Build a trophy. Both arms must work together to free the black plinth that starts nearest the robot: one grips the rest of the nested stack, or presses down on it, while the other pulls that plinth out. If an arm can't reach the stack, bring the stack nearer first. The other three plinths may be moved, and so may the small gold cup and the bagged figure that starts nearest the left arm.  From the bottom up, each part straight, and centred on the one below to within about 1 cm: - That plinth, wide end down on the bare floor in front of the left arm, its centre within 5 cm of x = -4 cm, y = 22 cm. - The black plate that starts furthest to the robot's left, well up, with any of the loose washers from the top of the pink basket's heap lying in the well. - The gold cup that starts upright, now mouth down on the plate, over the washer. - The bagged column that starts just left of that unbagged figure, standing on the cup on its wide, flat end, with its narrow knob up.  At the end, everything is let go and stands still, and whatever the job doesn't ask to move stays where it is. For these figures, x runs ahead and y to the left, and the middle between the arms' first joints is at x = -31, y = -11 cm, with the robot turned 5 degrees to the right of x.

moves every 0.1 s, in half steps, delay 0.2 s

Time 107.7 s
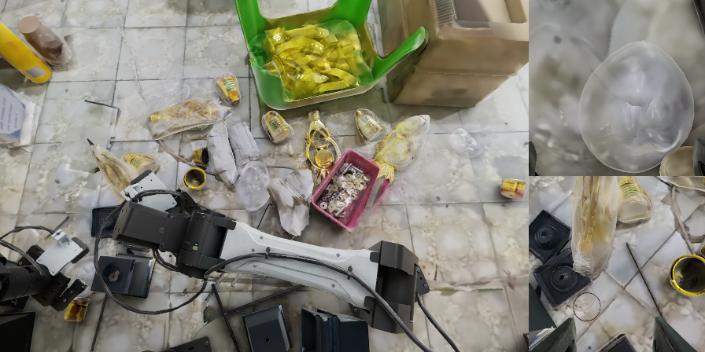C573 R445654281455579542575508565052 L380686245500600506582503442098

R560552577489564477513 L511528487495496492500
R561552577489564477510 L509528488495496492500
R557564565492554476509 L509526488495496492500
R551568552492544476500 L508522490496496494500
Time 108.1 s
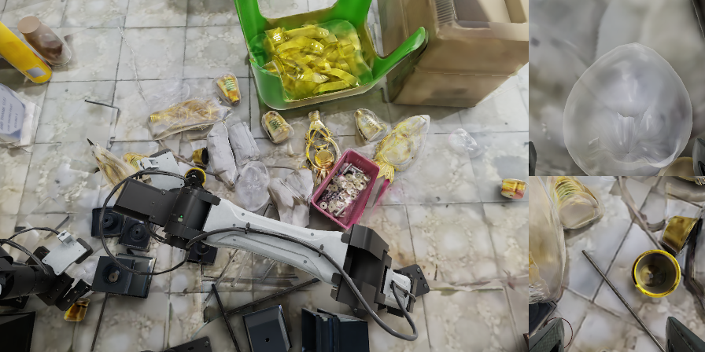C573 R448660293471583547590508542068 L381690244505600503582498442098

R543564539495536479500 L505516491498496495500
R536546524496526482500 L505510493
R530536517499520485500 L505510493
R524532515501514485500 L505508493
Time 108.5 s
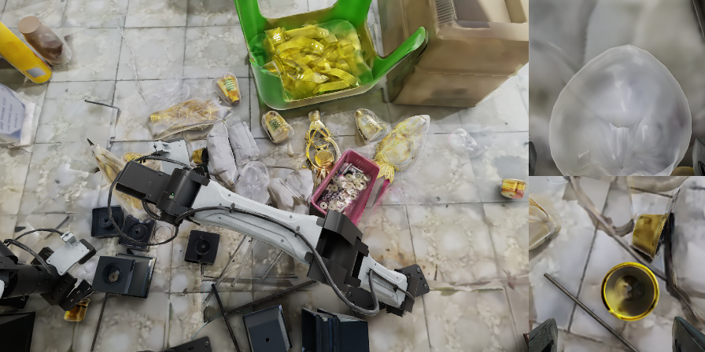C573 R450668300482586547596505528072 L382692244507600501582495443098

R522534514503512486500 L505508493
R522536516503512486500 L505510493
R520534516502512488500 L505510493499498497500
R517532517502512488500 L501508496
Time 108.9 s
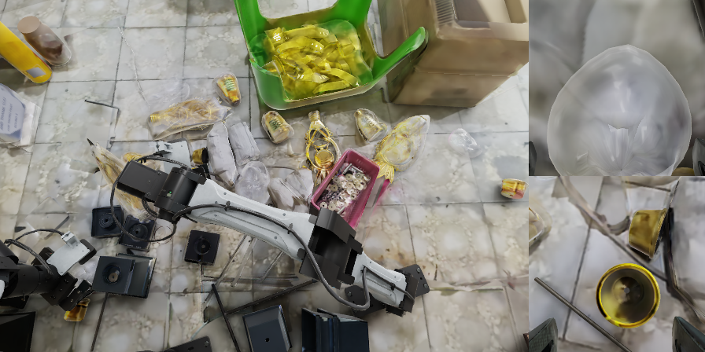C573 R450672300484587546597503526072 L382692243507600501582494443098

R514530520503510491500 L498504499
R514528520503510491500
R517522517503510491500
R518518515503510491500
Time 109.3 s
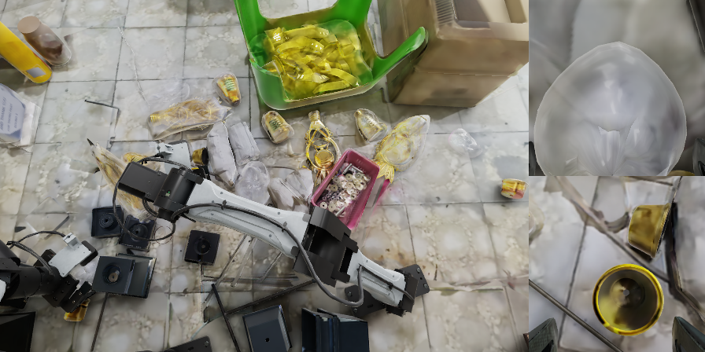C573 R449675301486588546597502525072 L383693243509600500582493443098

R516514514505510493500 L499502504
R516512514505510493500 L499500504
R516512514505510493500 L499500504
R519512513503510491500 L499500504
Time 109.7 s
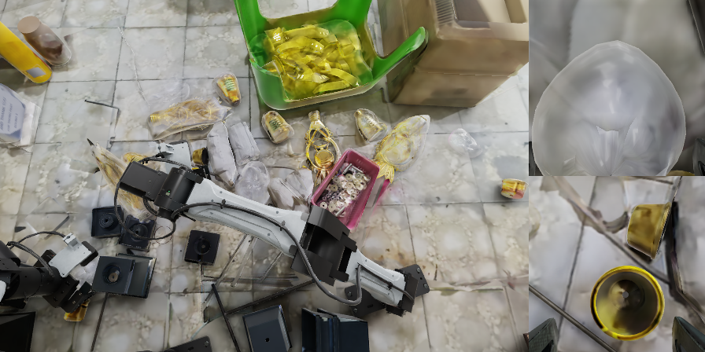C573 R449675301486588546597502525072 L383693242509600500582493443098

R517512511503508492500 L499500504
R517510506501506492500
R516506502500504494500
R511504498498502493500
